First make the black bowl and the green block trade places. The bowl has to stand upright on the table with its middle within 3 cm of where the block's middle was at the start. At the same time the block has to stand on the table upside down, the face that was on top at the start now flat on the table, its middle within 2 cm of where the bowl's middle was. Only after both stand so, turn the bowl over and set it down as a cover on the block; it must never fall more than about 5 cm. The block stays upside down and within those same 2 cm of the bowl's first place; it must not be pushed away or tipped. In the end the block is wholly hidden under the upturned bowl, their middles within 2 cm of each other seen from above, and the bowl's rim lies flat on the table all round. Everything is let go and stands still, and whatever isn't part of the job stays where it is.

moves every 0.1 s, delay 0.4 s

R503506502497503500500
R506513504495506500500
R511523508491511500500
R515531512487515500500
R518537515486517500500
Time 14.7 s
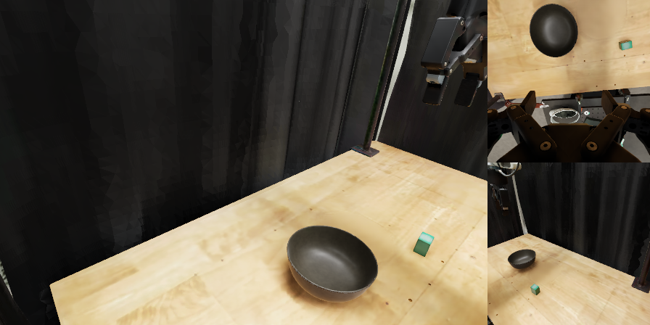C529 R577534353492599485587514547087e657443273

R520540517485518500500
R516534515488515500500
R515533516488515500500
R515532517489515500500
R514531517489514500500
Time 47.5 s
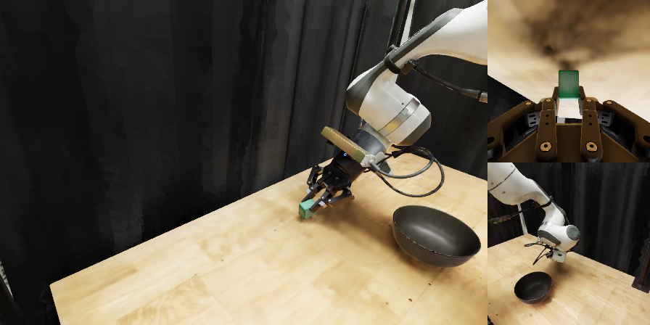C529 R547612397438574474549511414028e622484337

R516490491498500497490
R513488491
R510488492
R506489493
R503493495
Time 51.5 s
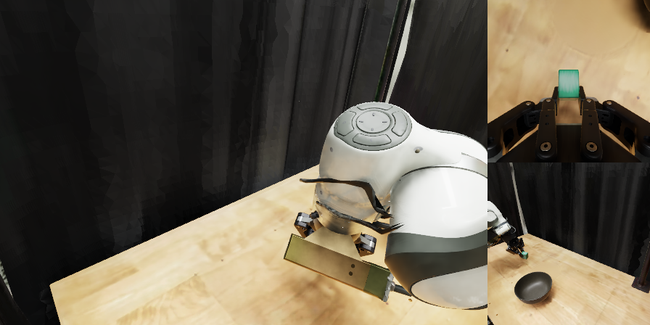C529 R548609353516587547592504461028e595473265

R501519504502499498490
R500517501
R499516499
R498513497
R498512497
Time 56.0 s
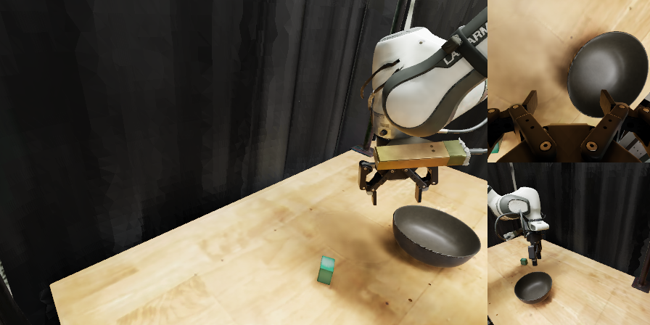C529 R590596380524597496595476482084e614459299

hold
R502508500
R504516499
R507527499500500500484
R509535500501500500484
R509538501501500500466
R510537501502500500475
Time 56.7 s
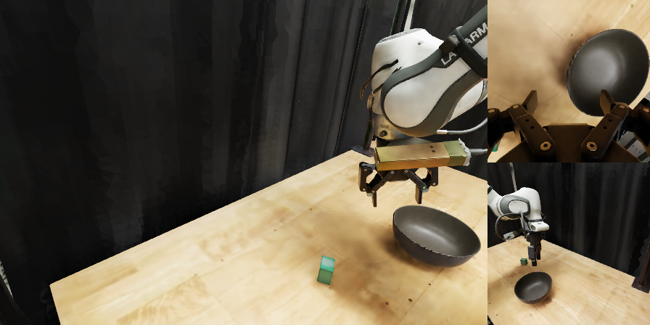C529 R591598379524597494595475483083e612460300

R508530501502500500467
R507523501502499501473
R504514501502499501460
R502506502502499501460
R501502502502500502465
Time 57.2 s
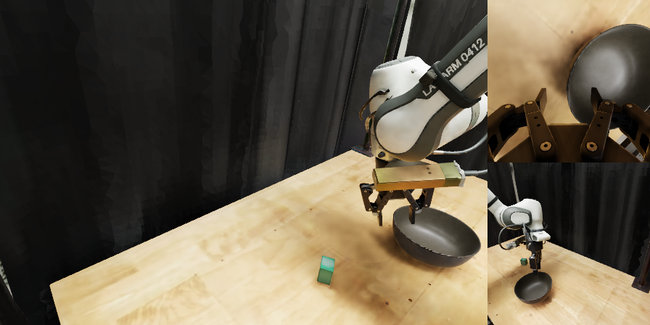C529 R594611379525596493595474482048e608465303

R499500502503500502475
R499500502503500502484
R500500501502500501493
R501499501502500501495
R501499500501500501495
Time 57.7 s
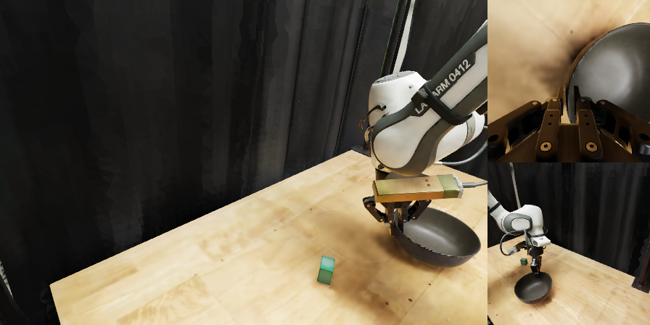C529 R595613379526596493595474483007e606467304

R502499500501500501495
R502499499
R501499499
R501499499
hold
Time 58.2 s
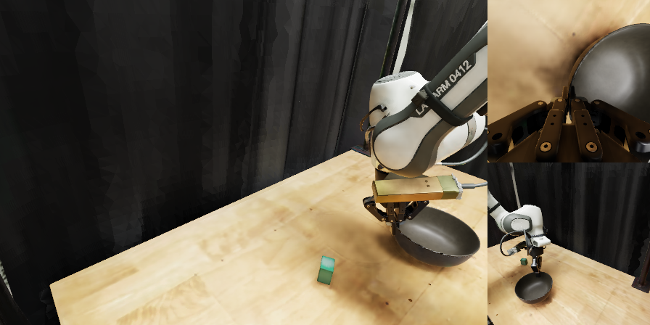C529 R594613379525597495595475483005e606467304

R500489498
R500479498
R497463497499499502495
R495448496499499503495
R493438492497498507495
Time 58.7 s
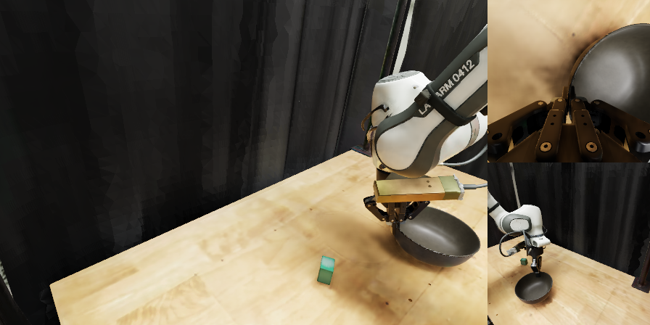C529 R594613379524597495595476482005e608465304

R491434487495497511495
R489437483494495516495
R489441481493494520495
R488448480492493521495
R487453480492494522495
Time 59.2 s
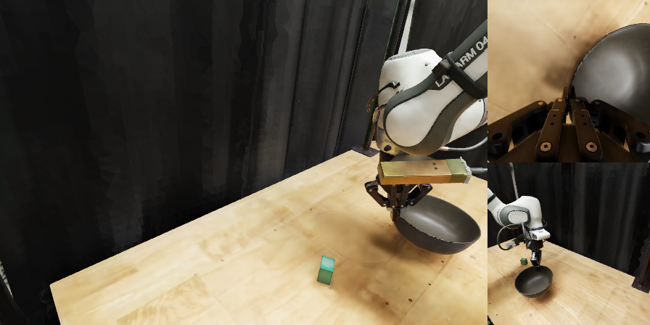C529 R591601380516599496597483483005e616459301

R487460482492494520495
R486466484493495517495
R489476487495496511495
R492484490496497506495
R494490492497498503495
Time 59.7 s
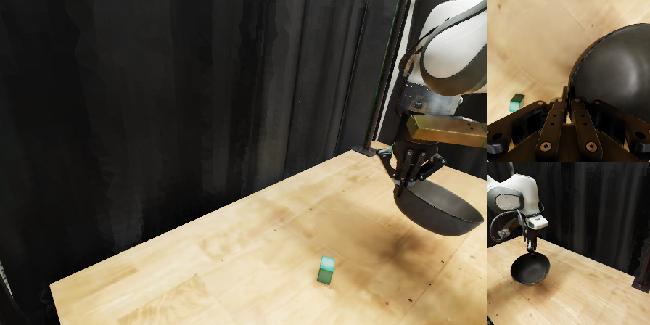C529 R587584377492599491599507490005e633449297

R494493493497499502495
R495493495497499501495
R495493496497499501495
R496493497
R497494500
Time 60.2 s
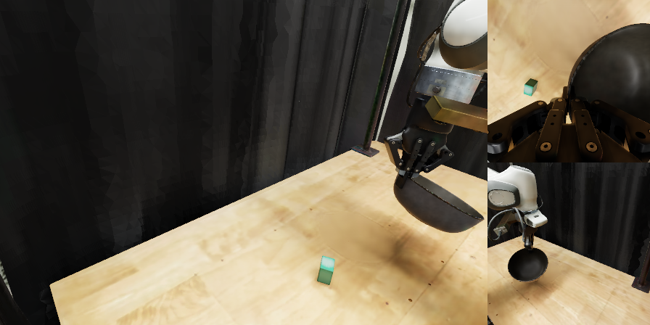C529 R585580374484598489599515492005e639447296

R498495502
R498498503
R499500502
hold
R500502501
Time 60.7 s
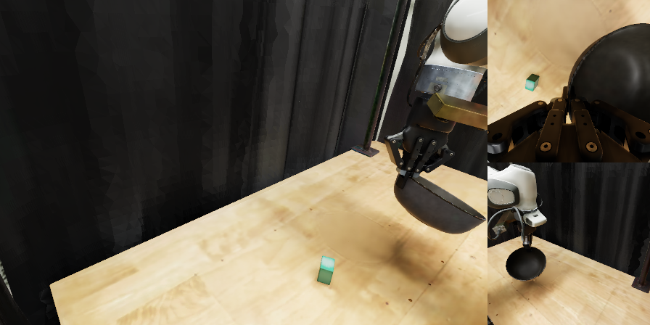C529 R584578373483597486598517493005e640447295

R500502501
R500502501
R500502501
R501502501
R501502501
R501502501
R500502501
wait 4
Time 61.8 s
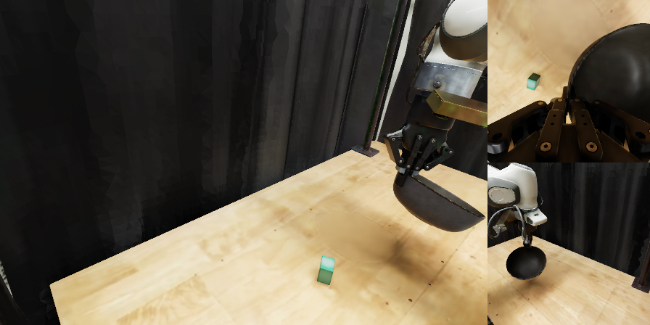C529 R584578373483597486598516493005e640447295

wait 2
R497495498500500505495
R494491497500499509495
R489484494499498515495
R485478491499497520495
R482474487499497525495
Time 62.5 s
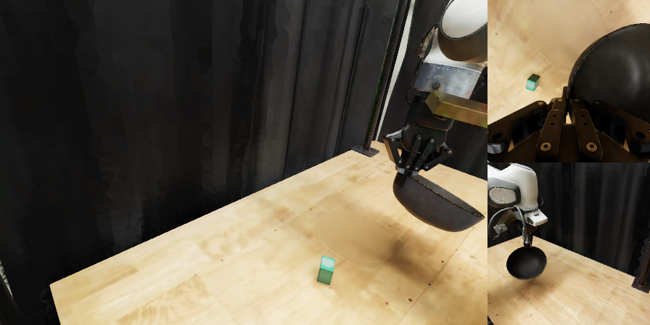C529 R584579373482597486598517493005e640447296

R481471482498496527495
R480472477498496528495
R479474475498495529495
R478476474498496529495
R478479475498496529495
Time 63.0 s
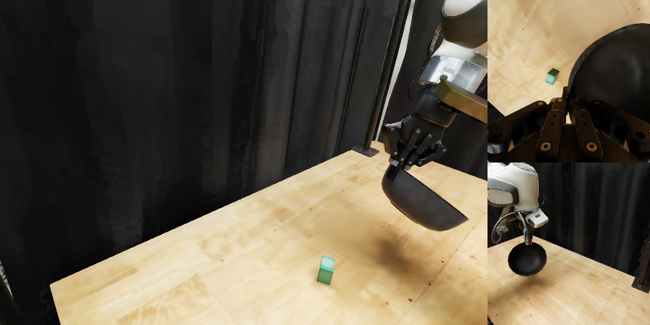C529 R576573373461591484592538494005e642446295

R479482476498496528495
R479485477498496528495
R480489479498497528495
R480494481498497527495
R480500482498497526495
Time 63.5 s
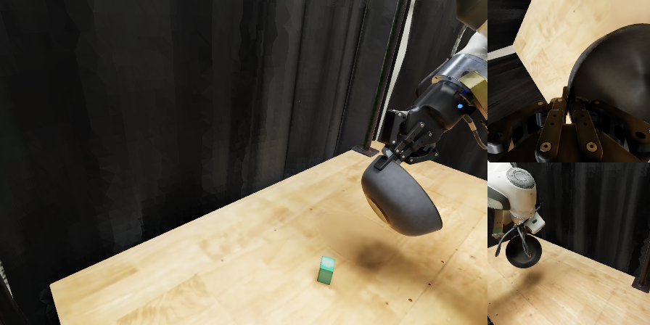C529 R565566366432570478573569497005e645446295

R480504483498497526495
R481508485498498526495
R481511486498498526495
R482515487498498525495
R481517489498497525495
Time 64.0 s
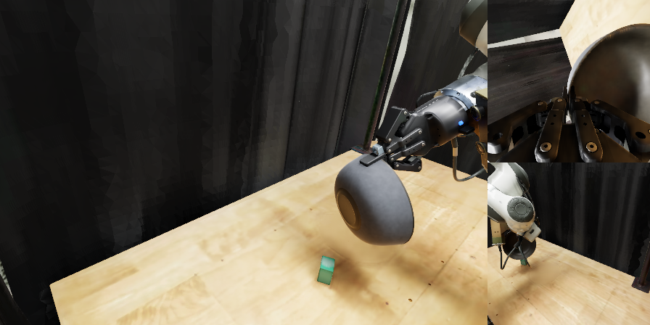C529 R552561357411537472539592497005e638449299

R482520491498497525495
R483523492498497525495
R485529494498497523495
R487533494498497521495
R490536496498498516495
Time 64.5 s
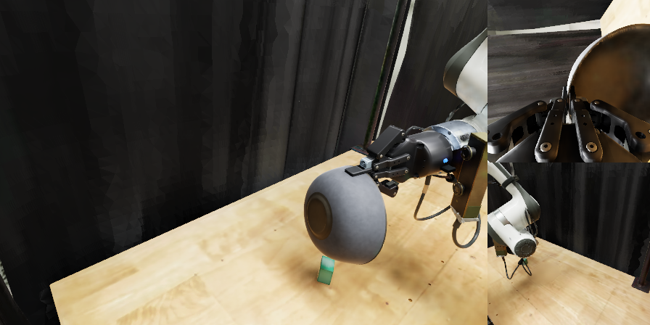C529 R545564352405507468509600495005e624458309

R492537497499498512495
R495533499499499508495
R497528500500499505495
R499521501
R501516501
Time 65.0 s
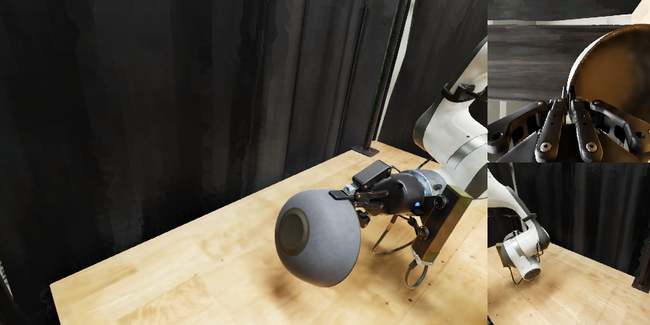C529 R539575349408483466484599493005e611476322

R502510500
R502507500
R506506500
R510505501
R513506502
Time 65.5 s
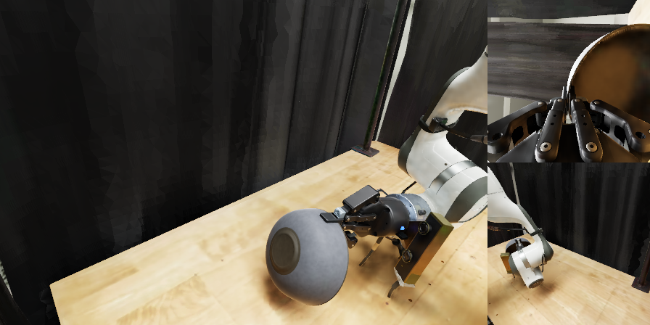C529 R538584349409480465481598494005e607487328

R515508503
R516510502499500499495
R517512501
R517512499501499496514
R500500500500500500505
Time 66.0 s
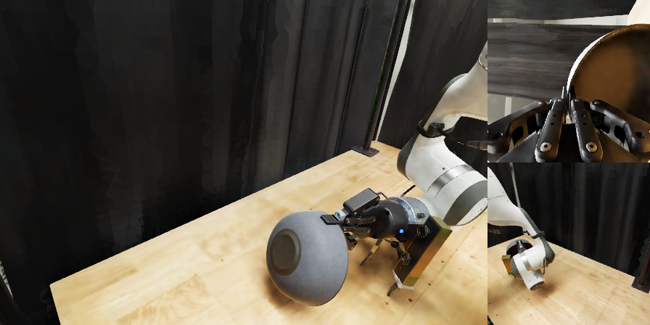C529 R540585351409478466479598493005e607489330

R500500500
hold
R500502498
R502503498
R503504498
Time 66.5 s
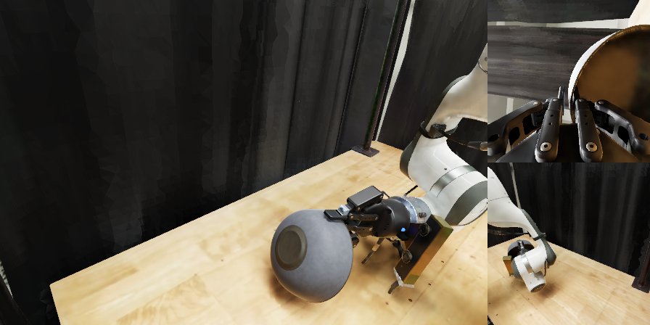C529 R540585353409477466478597494009e607490331

R503504498
R503504498
R502504497
R502503497
R501503497
R501503497
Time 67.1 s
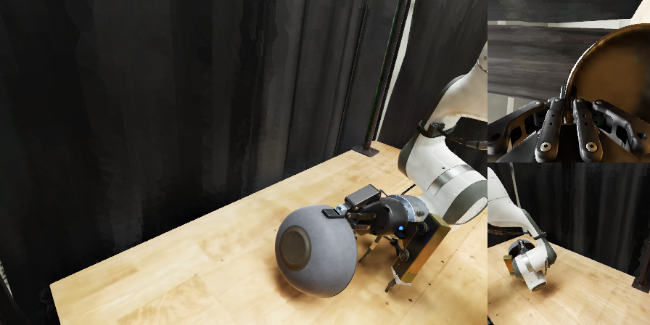C529 R540584353409476466477597494009e608490331

R500502497
R500502497
R500502497
R502504498501499497500
R504505499501499496500
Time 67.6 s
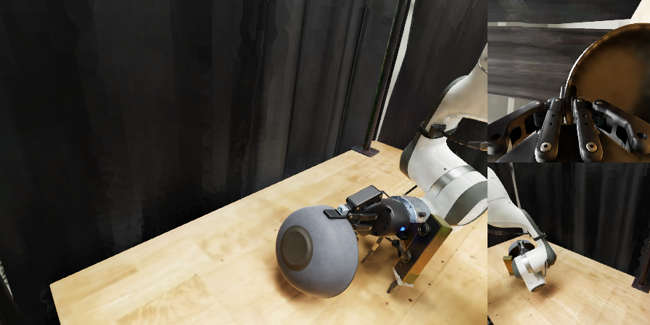C529 R541585353409476467477597493010e608490331

R508507501501498494500
R512509504502498493500
R515511506503498492500
R516512507503498491500
R515512507503498490506
R513510506503497490506
R511509504502497491500
R507504503502498494500
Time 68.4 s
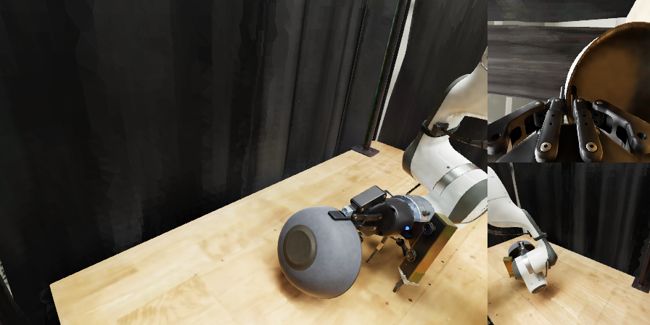C529 R545587354408481465482598494010e609489332

R506504502502498493507
R507505502502498493507
R508505502503498492506
R507502503502498493500
R505500502502498494500
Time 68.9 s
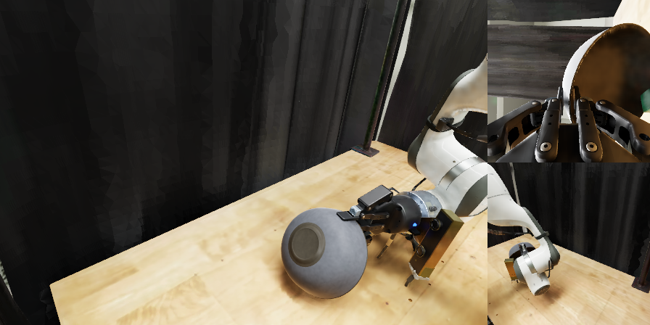C529 R548589356408487464488599495020e610488332

R502499500502498496500
R500498499501498497500
R499497499501498497500
R499497499501498497500
R499497499501498497500
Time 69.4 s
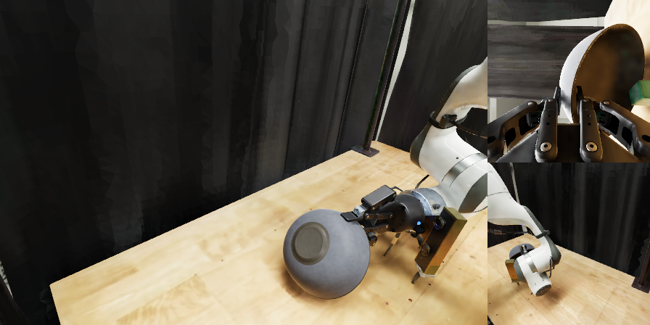C529 R551591357407492464492600497023e610487332

R499497499501498497500
R499497499
R500497499
R500498499
R501497501
R502496502
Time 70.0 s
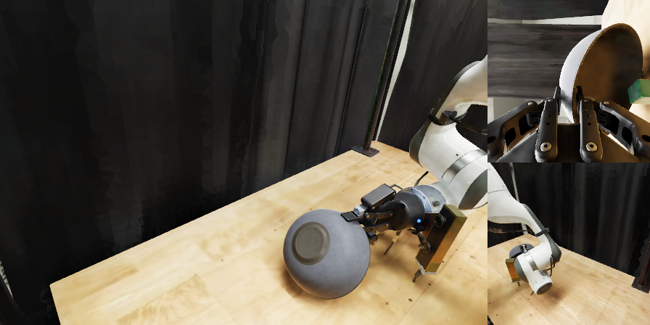C529 R550591356408495462495600497023e610486331

R502496503
R501496503
R501496502
R501496502
R501497501
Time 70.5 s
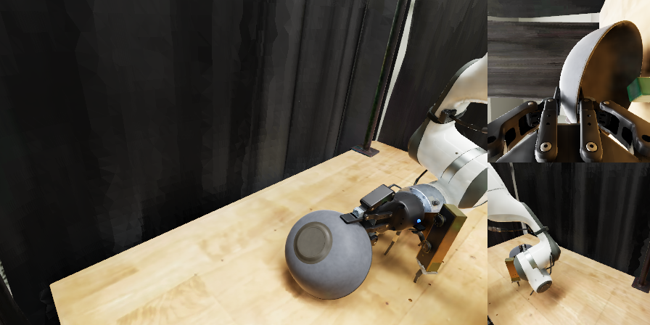C529 R550591356408496461497600498023e609486330

R501498501
R501498501
R501498501
hold
hold
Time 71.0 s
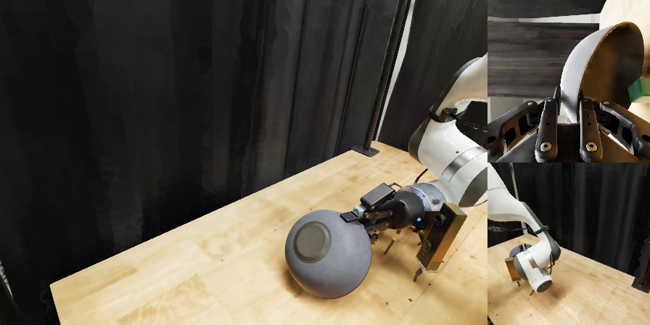C529 R550591356408496461496600498023e610485330

hold
hold
hold
R502502501502500496515
R504503502504500492515
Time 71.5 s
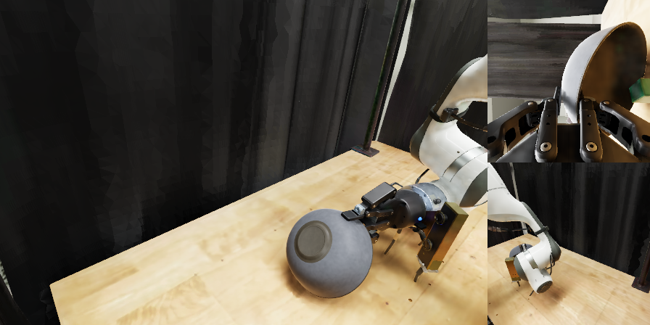C529 R551590356408495462496600498023e610485330

R505508503506501487533
R505511502508501482524
R499515498509500479538
R494518494509499478532
R490523492510499478532
R489526491510499478523
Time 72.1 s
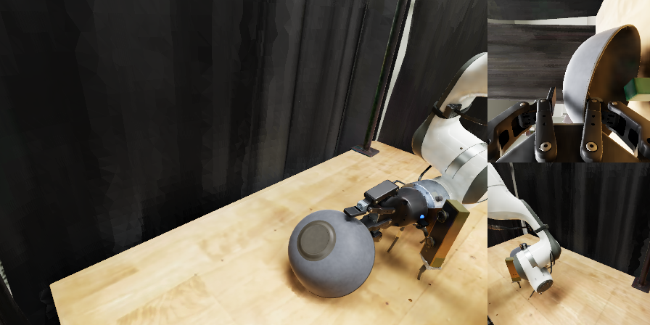C529 R553592358407506463506600502049e610481327

R491528492509499480517
R492528494508500483508
R493526496507500485500
R494524498506501487500
R496520501505501489500
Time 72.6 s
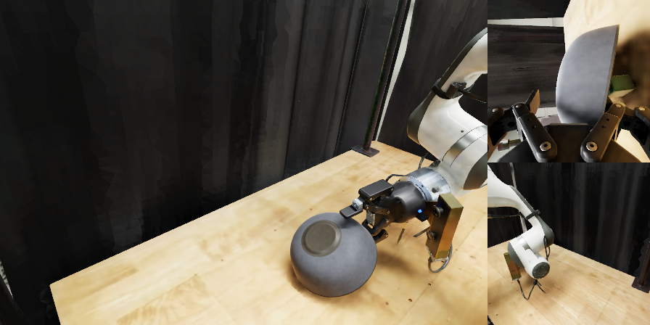C529 R550599357412530464528595511086e609475320

R497517502505502492500
R499515504505502492500
R501514505505502492500
R501513506505502493500
R502512506505501493500
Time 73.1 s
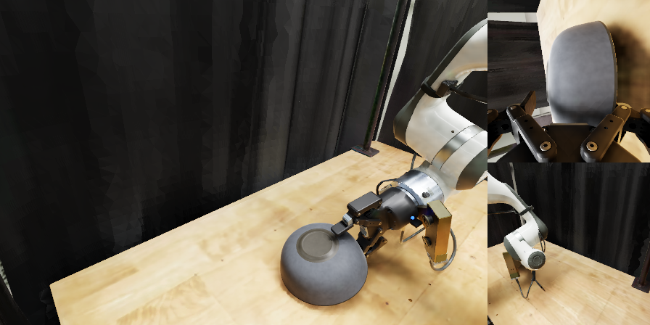C529 R549607355417544465541590516087e606474315

R504509506504501494500
R506507507503501496500
R508505507503501497500
R509505507503501497500
R507505505502500497500
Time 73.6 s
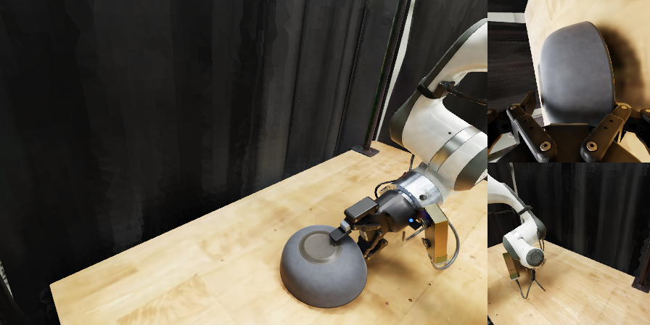C529 R551610356420550467547587518087e605474314

R504504504502500498500
R502504503502499498500
R501504502502499498500
R501504502502499498500
R501504503502499498500
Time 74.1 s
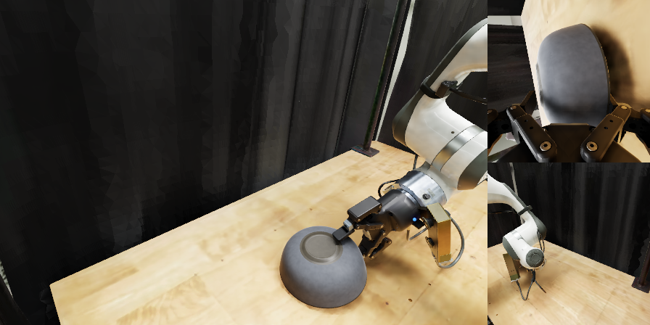C529 R553611357420551468548586517087e605474314

R501504502502499498500
R501504502502499498500
R500504501
R500503500
R500503500
R500502500
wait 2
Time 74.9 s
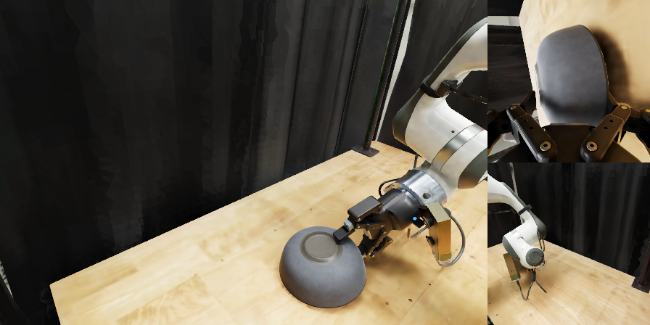C529 R553611358421553469549585519087e605474313

hold
hold
hold
R502501502
R505502502501499500500
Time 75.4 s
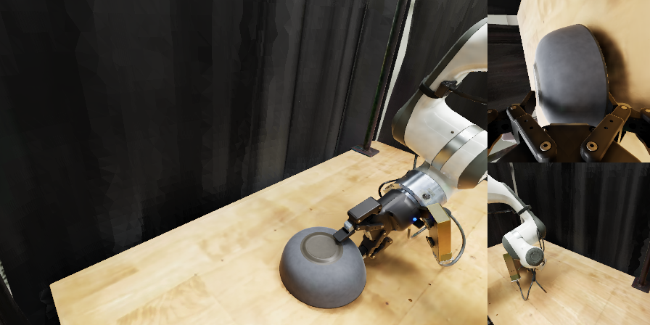C529 R553612358421553469550585519087e604474313

R511502504
R515502506501499499500
R519501509
R522499510
R523496510
R522493510
R521483508499500501500
R519474506500500499500
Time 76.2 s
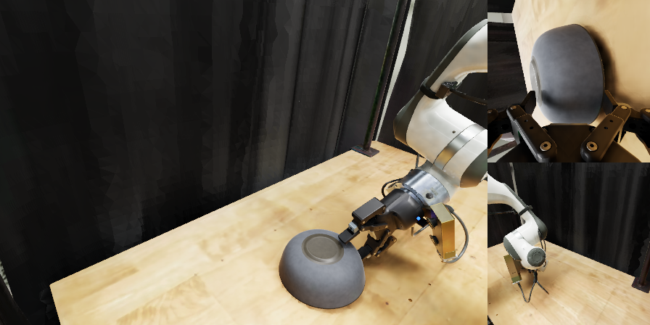C529 R558613360423556468552583521087e604474314

R515457504502500495500
R511441501503502492500
R508428497505503487500
R505420492506503485500
R503425487505504487500
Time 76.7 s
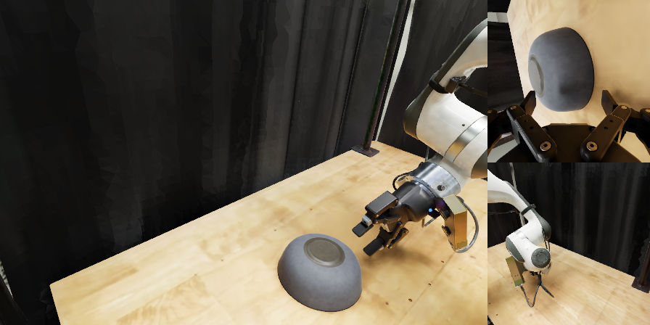C529 R567608365427560468555580525087e610469311

R502434485504504490500
R504457484501504495500
R506476484499504499500
R507491486498503501500
R507498489498503500500
